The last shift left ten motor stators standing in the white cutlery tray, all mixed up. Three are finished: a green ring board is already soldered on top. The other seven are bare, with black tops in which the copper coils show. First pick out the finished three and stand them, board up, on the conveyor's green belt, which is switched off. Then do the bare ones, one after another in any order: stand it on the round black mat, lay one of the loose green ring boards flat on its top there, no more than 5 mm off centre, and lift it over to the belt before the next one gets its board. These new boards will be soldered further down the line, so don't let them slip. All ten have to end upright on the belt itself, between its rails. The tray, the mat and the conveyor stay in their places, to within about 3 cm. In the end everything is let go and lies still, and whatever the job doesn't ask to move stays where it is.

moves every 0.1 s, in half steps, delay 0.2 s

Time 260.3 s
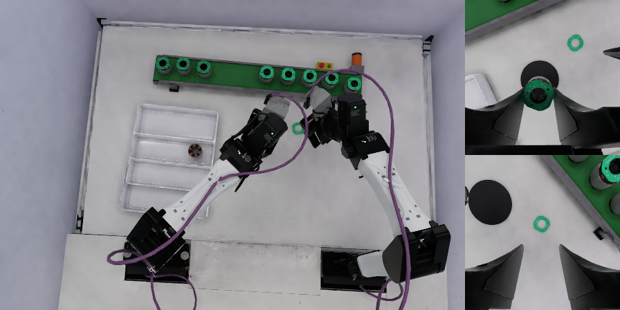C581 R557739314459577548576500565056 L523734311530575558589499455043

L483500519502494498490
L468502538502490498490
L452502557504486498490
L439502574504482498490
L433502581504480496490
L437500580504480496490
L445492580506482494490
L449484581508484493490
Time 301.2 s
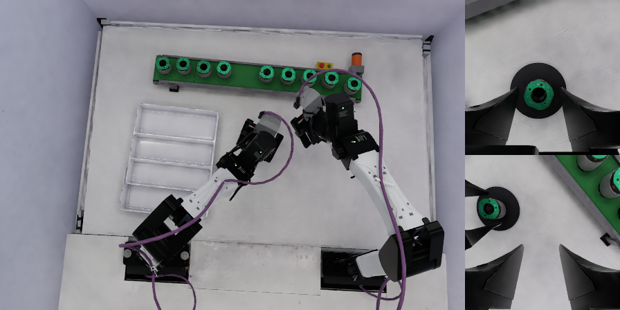C581 R551739314459577548576501565056 L524755311535566567589499455066

L498508500
hold
hold
hold
L500500500500500500490
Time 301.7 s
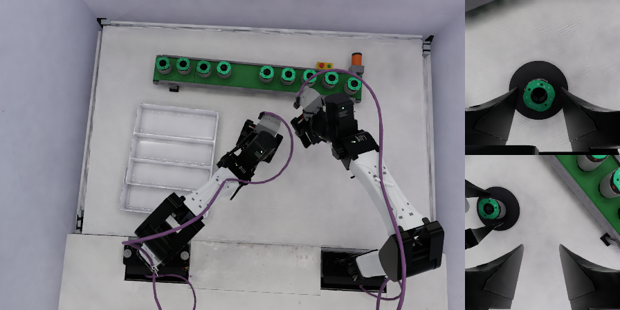C581 R551739314459577548576501565056 L523758311534567566589499455066

L500500500500500500490
L500500500500500500460
L498500500500500500460
L498500500500500500460
L500500500500500500460
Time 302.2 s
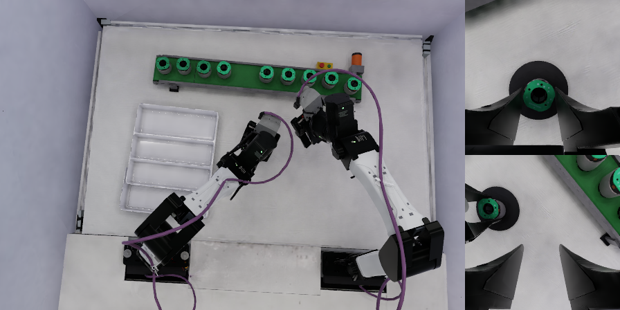C581 R551739314459577548576500565056 L523758311534567566589499455046

L500480500500500500460
L500458500500500500460
L498434500
L498410500
L500386500
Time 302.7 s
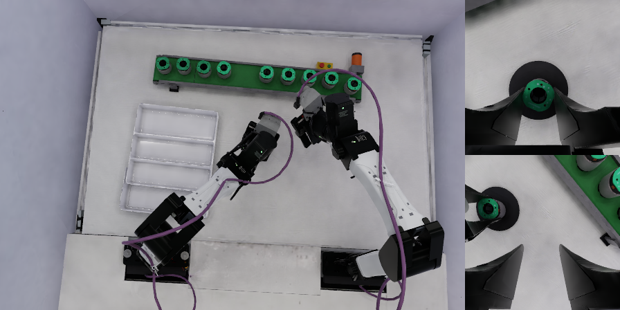C581 R551739314459577548576500565056 L523758310533568565589500455044

L507362508506500496490
L511354511507500491490
L509358509507500491490
L504392506506500494490
L502422500504500496490
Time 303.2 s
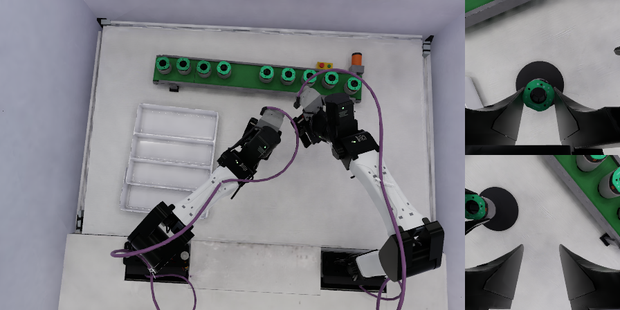C581 R551739314459577548576500565056 L523746310532570564589501455044

L500442500504500496490
L502448502506500494490
L507442508507500491490
L511440509509500489490
L511442509509500491490
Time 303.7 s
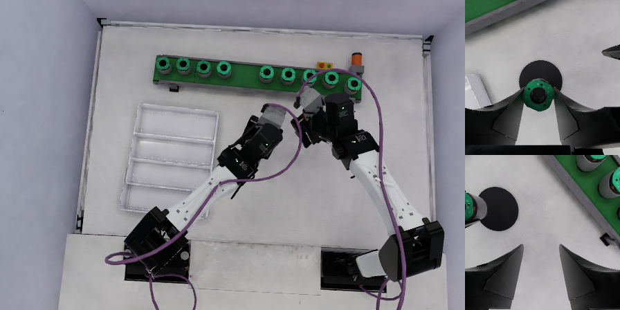C581 R551739314459577548576500565056 L522742309531572563589502455044

L510450507509500491490
L506472506506500496490
L500496502
L498512500
L498514500
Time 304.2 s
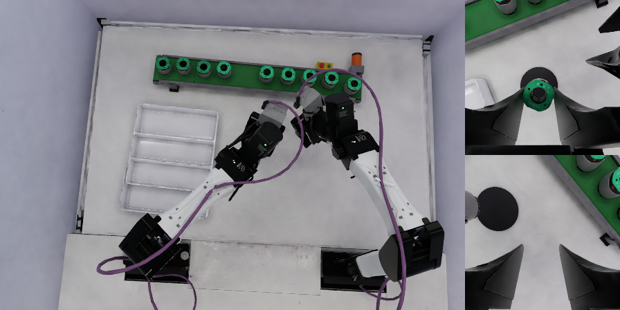C581 R551739314459577548576500565056 L524733311534567566589499455044

L498514500
L498514500
L498514500
L498514500
L498512500
L498512500
L498512500
L498510500
L498506500
hold
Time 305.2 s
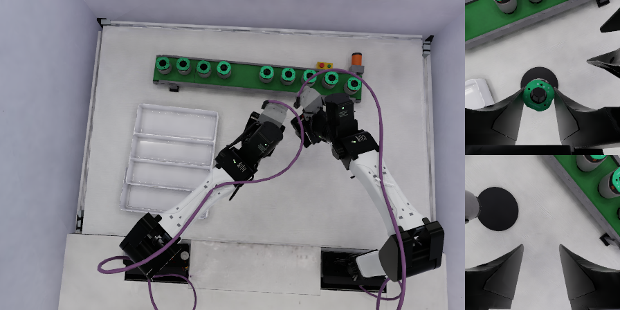C581 R551739314459577548576500564056 L523734311533567566589500455044

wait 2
L489502521500494498490
L479502541502490498490
L468500566502484496490
L462494587504478494490
L460482599507476491490
L462476599509476491490
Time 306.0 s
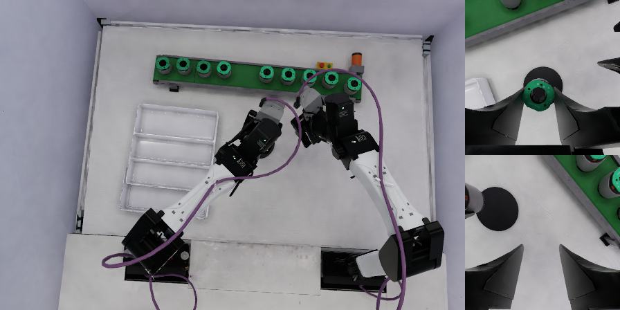C581 R551739314459577548576500564056 L521737314530569566591500458044

L466476594509476491490
L466476596509476491490
L462478597509476491490
L460480595509476491490
L460482595507476491490
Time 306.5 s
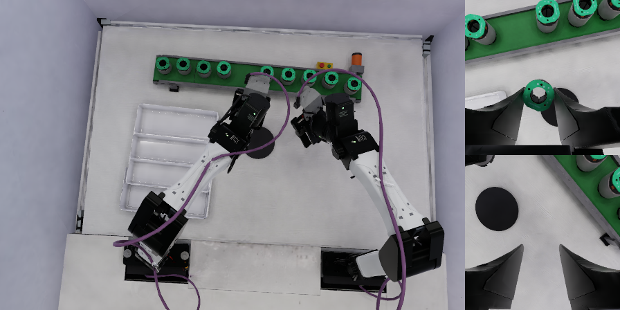C581 R551739314459577548576500564056 L512737333520566572596500473044

L464482595507476491490
L476482598508478493490
L484484595506480494490
L504490590502486496490
L515496581500490498490
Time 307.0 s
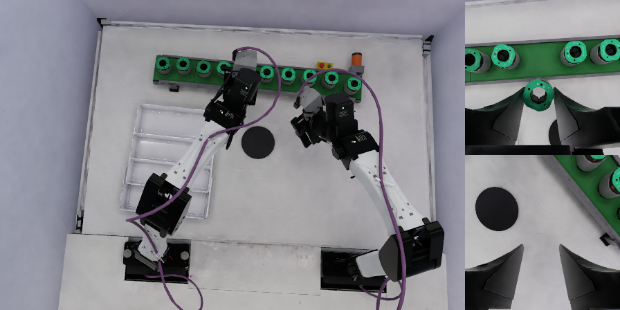C581 R551739314459577548576500564056 L507736349513563576599498485044

L512498553
L506514534494496500490
L497524518492496503490
L499524522494496502490
L497518516
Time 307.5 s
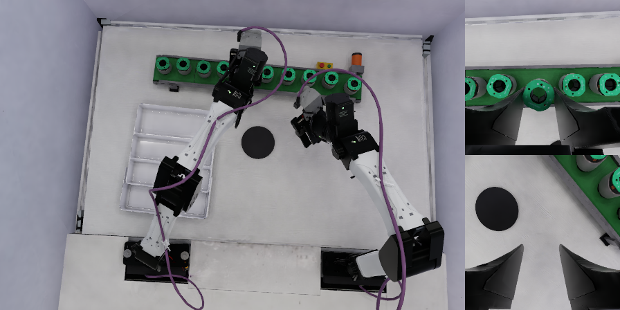C581 R551739314459577548576500564056 L511738362510563577599498488044

L495516510496498500490
L492510507496498500490
L493504509
L495502510
L493500509500498498490
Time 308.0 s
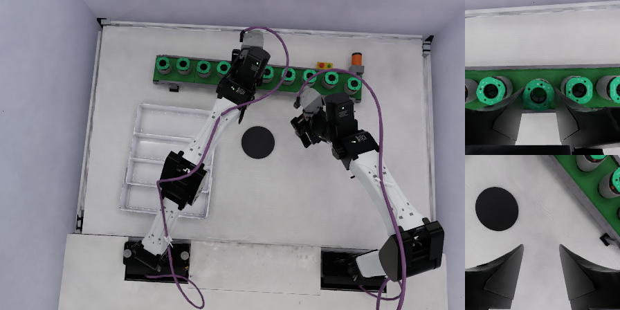C581 R551739314459577548576500564056 L512744363509567574599500489044

L493504509
L493508509498498498490
L493510509
L493506509
L493500509
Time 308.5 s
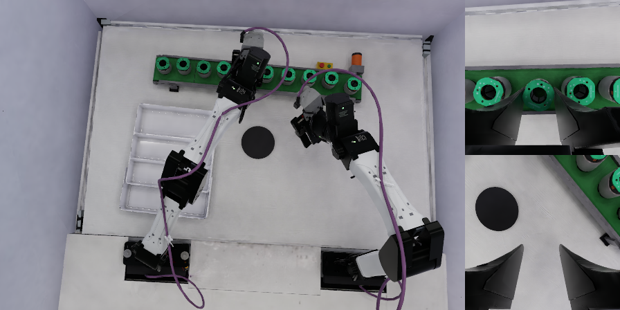C581 R551739314459577548576500564056 L512746363508567573599500489044

L493492509
L493490509
L493490509
L493490509
L495490508
L496490506
L502490504
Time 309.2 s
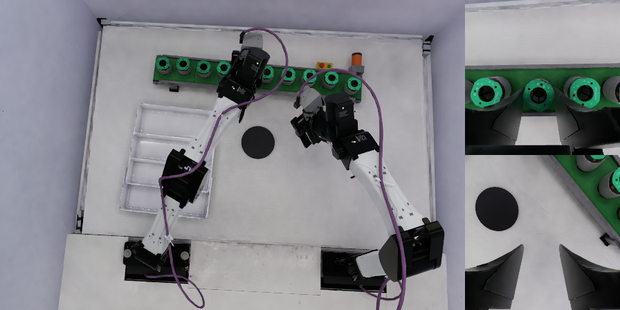C581 R551739314459577548576500564056 L511747363507568573599501489044

L506494500
L508494499
L506496498
L504496500
L504500498
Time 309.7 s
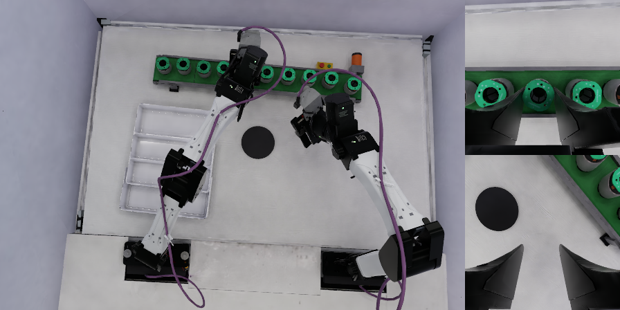C581 R551739314459577548576500564056 L510747364508568573600499490044

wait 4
L502506498498500502490
L502512498
L500512500
L498520500
L498526498496498504490
L498526498
L498522500
L496512500
L496510500
L496510498
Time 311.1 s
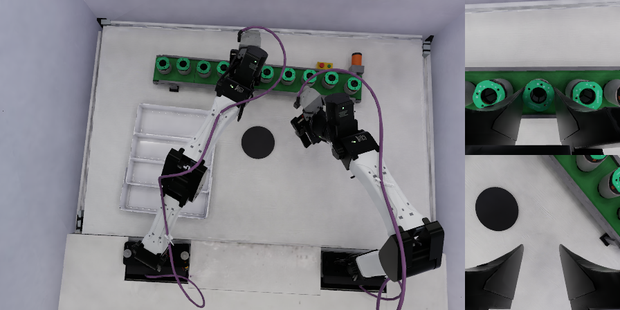C581 R551739314459577548576500564056 L511747365508568573599499490044

L494512498
L494512498
L494514498
L496514498
L496512498
L496510498
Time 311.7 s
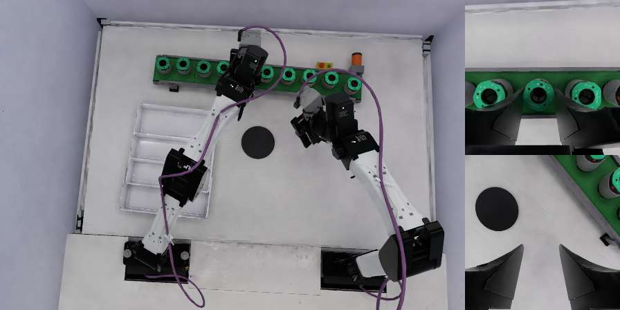C581 R551739314459577548576500564056 L511747364508568573599499490044

L494508498
L494508498
L496508498
L496508498
L496508498
L496508498
L498508498
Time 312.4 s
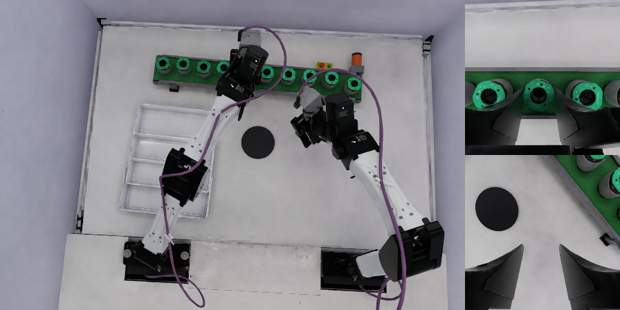C581 R551739314459577548576500564056 L510747365507568573600500491044

L498508498
L498508498
L500508498
L500508496
L500508498
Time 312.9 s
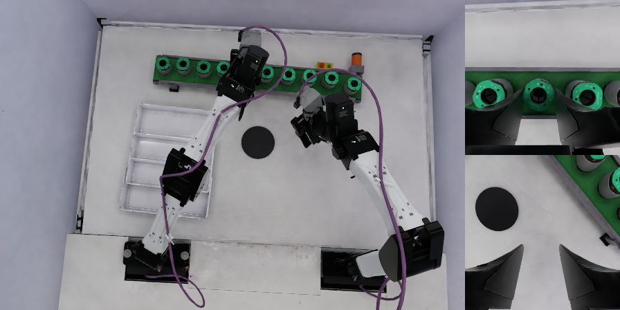C581 R551739314459577548576500564056 L511747365507568573600500491044

L500508498498502500514
L500506498498502500513
L502500498500502498513
L502488498
L502454498504502496500
L504430496506502496500
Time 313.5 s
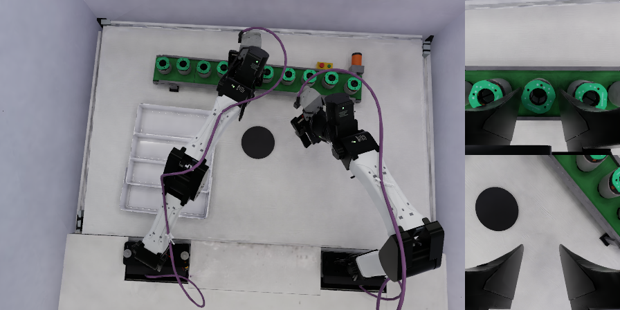C581 R551739314459577548576500564056 L510750364506569572600501491056

L504402496508502495500
L504372498512502493500
L501362484513502491500
L498368466512502493500
L490386437508502493500
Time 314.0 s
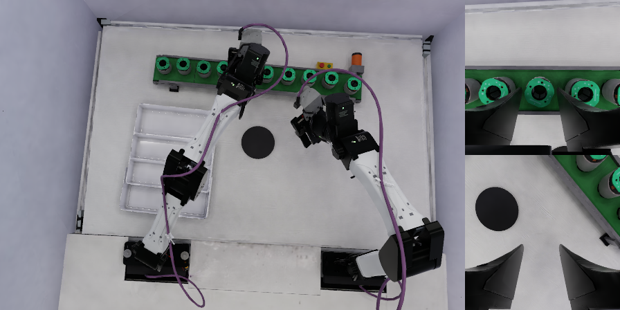C581 R551739314459577548576500564056 L510744364506569572600501491056

L483394419508500493500
L470412416506502494500
L463420430507502491500
L451432449507500490500
L441446454503500490500
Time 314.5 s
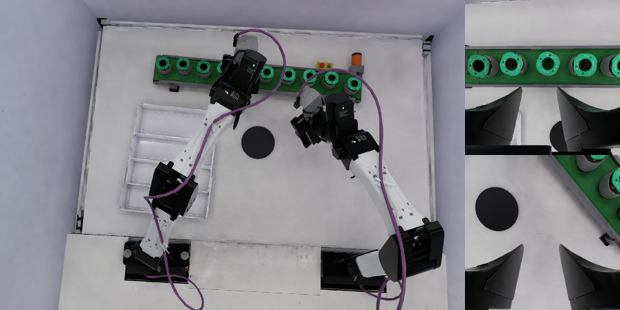C581 R551739314459577548576500564056 L505735352504572569600503491056

L433454458501502490500
L423456461501502490500
L421458459501502490500
L429458459501504490500
L456458471505506490500
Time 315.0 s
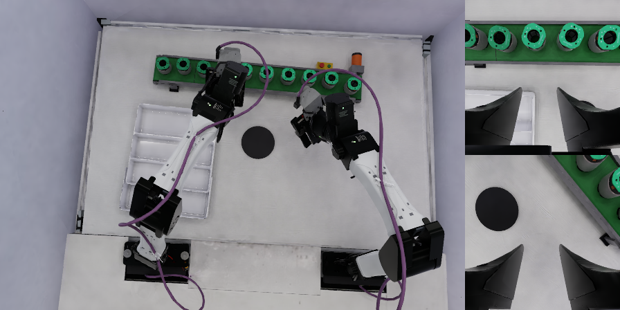C581 R551739314459577548576500564056 L491734340502576565600503493056

L464466476505508492500
L470476478505508492500
L470482476504508494500
L471478480505506492500
L479474489509506491500
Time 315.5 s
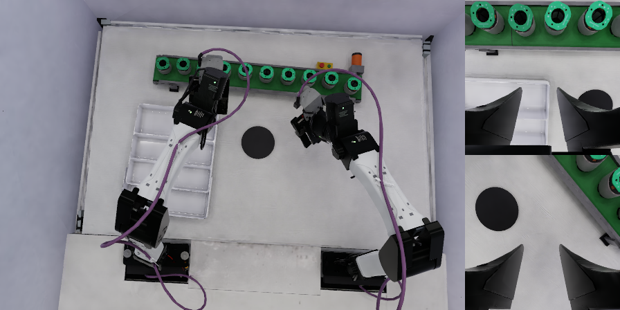C581 R551739314459577548576500564056 L483735335502579562600503492056

L488474493511506491500
L494476496511504491500
L496478498511504491500
L496478500509504491500
L494478500509504491500
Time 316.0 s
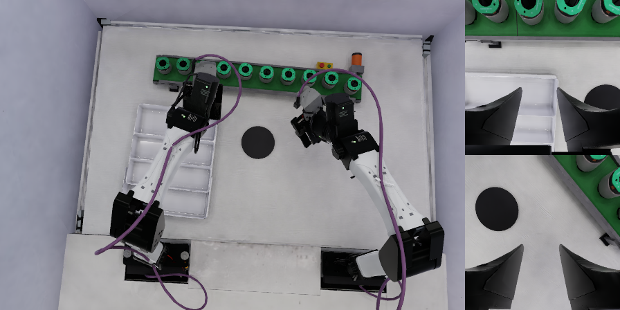C581 R551739314459577548576500564056 L479738332502580560600503492056

L494474500511504491500
L496472500511504491500
L498468500511504491500
L500462504511504491500
L500460504511504491500
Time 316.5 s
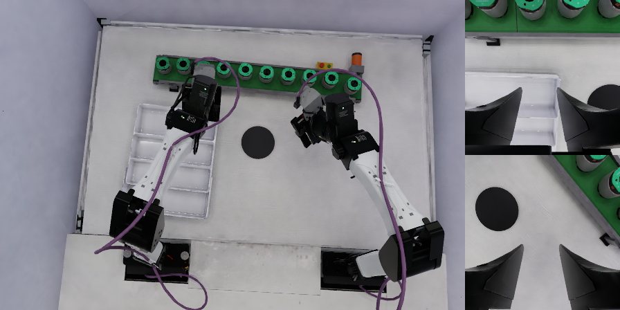C581 R551739314459577548576500564056 L478741332502581559600503492056

L500460502511504491500
L500464502512502493500
L500474502508502495500
L502490502
L502506500
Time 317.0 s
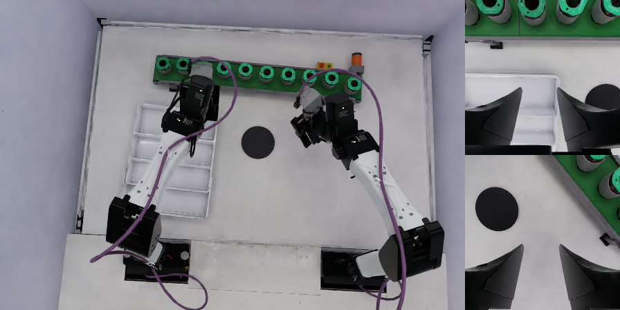C581 R551739314459577548576500564056 L477736332505578563600501491056

L500512498
L500512498
L498512498
L498512498
L498510498
L500510498
L500510498
L500510498
L500508498
L500504498
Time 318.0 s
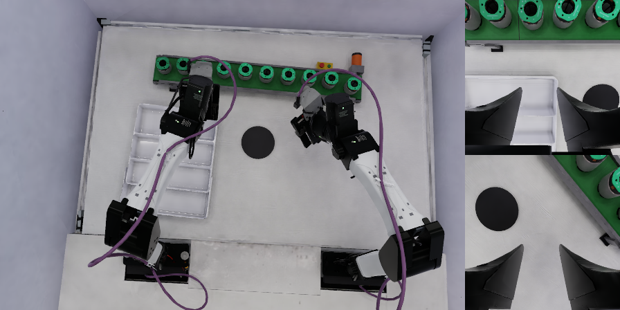C581 R551739314459577548576500564056 L478735332506577564600500490056

hold
hold
hold
hold
hold
hold
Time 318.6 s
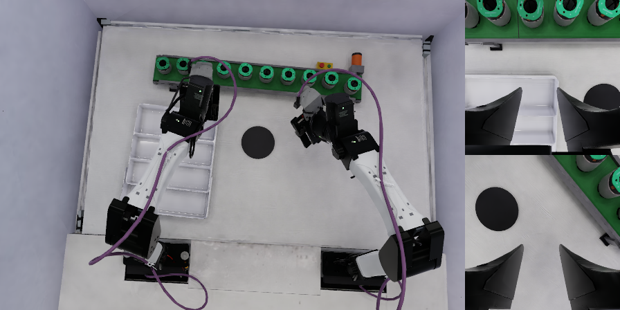C581 R551739314459577548576500564056 L478736332506577563600500490056

hold
hold
hold
hold
hold
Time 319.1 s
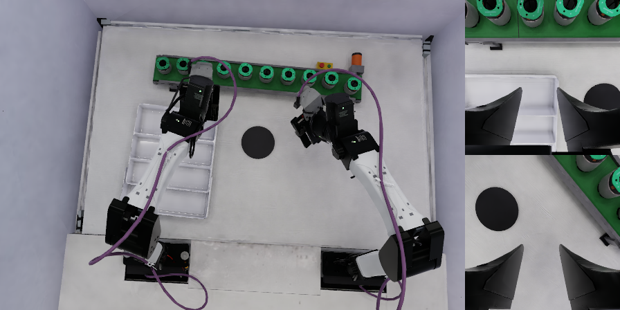C581 R551739314459577548576500564056 L478736332506578563600500490056

hold
hold
hold
hold
hold
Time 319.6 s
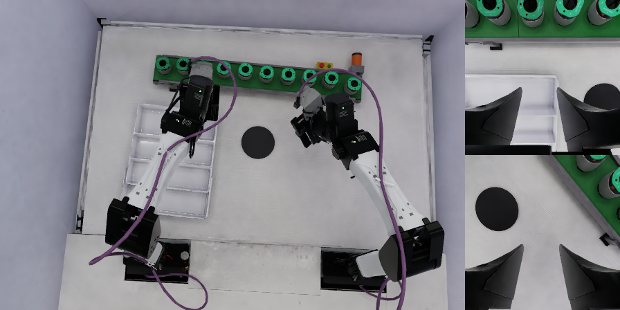C581 R551739314459577548576500564056 L478736332506578563600500490056

hold
hold
hold
hold
hold
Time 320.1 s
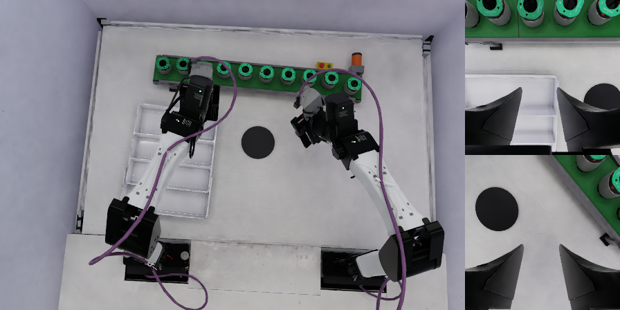C581 R551739314459577548576500564056 L478736332506578563600500490056

done
